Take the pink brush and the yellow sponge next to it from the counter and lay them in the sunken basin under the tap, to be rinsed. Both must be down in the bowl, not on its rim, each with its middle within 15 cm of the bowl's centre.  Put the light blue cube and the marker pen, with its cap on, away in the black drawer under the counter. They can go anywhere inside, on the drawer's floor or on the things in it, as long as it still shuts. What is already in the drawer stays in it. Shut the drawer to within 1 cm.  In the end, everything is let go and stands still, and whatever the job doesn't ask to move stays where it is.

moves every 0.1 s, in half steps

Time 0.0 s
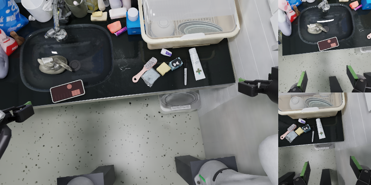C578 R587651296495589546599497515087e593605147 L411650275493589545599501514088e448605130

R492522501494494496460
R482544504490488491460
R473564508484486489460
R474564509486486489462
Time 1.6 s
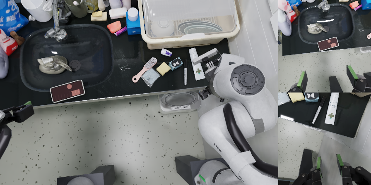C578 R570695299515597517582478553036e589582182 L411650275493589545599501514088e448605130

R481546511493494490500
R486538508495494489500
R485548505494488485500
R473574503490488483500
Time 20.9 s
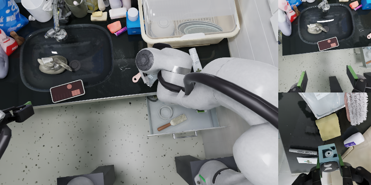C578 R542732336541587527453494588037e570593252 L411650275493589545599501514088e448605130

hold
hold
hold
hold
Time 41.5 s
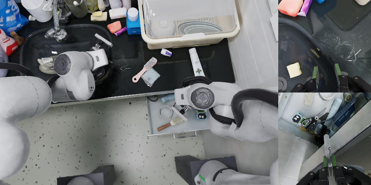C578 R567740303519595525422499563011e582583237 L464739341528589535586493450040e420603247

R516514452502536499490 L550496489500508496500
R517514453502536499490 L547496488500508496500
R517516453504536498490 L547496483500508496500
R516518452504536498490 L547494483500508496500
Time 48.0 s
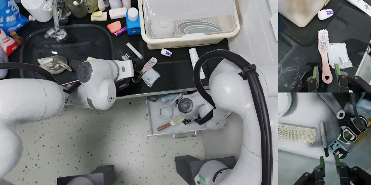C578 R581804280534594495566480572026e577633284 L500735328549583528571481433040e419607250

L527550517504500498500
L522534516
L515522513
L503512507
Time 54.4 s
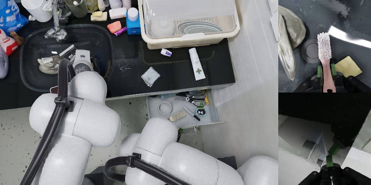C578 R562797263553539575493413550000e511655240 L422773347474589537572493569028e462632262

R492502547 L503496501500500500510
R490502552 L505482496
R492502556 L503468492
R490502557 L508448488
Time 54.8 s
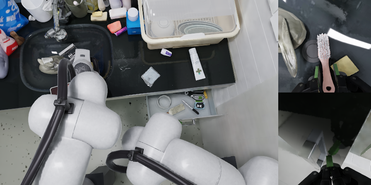C578 R560797273553539575493413550000e513654244 L422768347473589537572493569034e463628261

R490502557 L511438486
R491502554 L511438484
R491502554 L508442483
R491502554 L504468489
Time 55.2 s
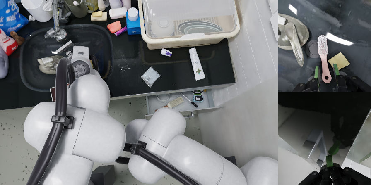C578 R559798284553539575493413550000e515653248 L424756345474589537572493569034e466620255

R492502556 L502490495
R492502556 L499504498
R492502556
R491502554
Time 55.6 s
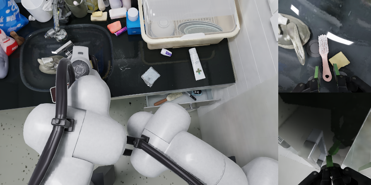C578 R558798295553539575493414550000e517653251 L424756344473589537572493569034e467619254

R491502554
R492504556
R492504556
R492504556
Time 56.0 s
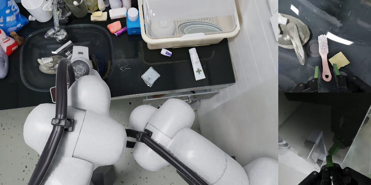C578 R556799306553539575493414550000e519653255 L424756344473589537572493569034e467619254

R491504554
R491504554
R492504556
R495504548
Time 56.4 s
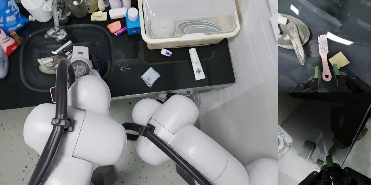C578 R555799317553539575493414550000e522654258 L424756344473589537572493569034e467619254

R495504539
R497504523
R498504514
R499502507
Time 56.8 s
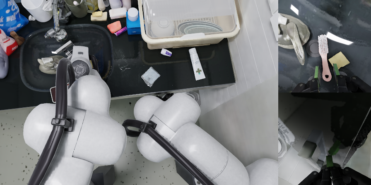C578 R554799322553539575493414550000e523655259 L424756344474589537572493569034e467619254

R501502502
R501488482
R501476462
R501464447501500502539
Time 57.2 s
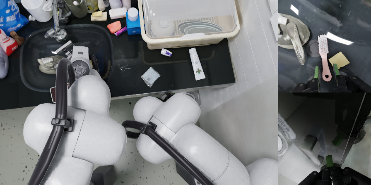C578 R554797317553540575494414550001e522652258 L424756344474589537572493569034e467619254

R501464452502500499539
R504474463500500500536
R503486481500500500527
R502486484501500502518
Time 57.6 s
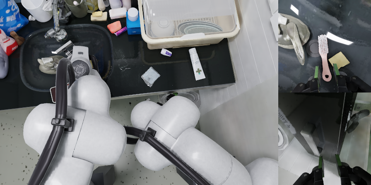C578 R555793311553539575493414550034e521647255 L424756344474589537572493569034e467619254

R499486483501500502509
R500484480
R500486485
R501490487
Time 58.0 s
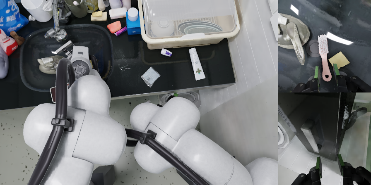C578 R555790308553540575493414550039e520645254 L424756344474589537572493569034e467619254

R501490487
R500488485
R501488487
R500492491
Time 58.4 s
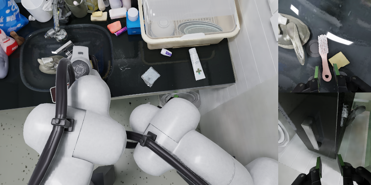C578 R555789305553540575493414550039e520643253 L424756344474589537572493569034e467619254

R501496497
hold
hold
hold
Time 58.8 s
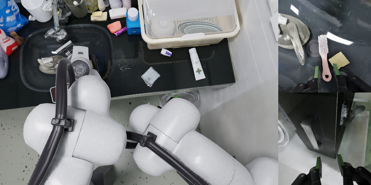C578 R555789305553539575494414550039e520643253 L424756344474589537572493569034e467619254

hold
hold
hold
hold
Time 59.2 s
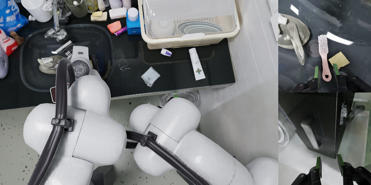C578 R555789305553540575494414550039e520643253 L424756344474589537572493569034e467619254

hold
hold
hold
hold
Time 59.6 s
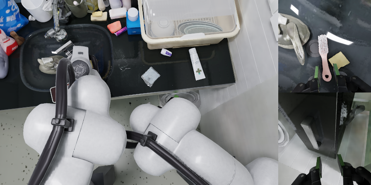C578 R555788305553540575494414550039e520643253 L424756344474589537572493569034e467619254

done
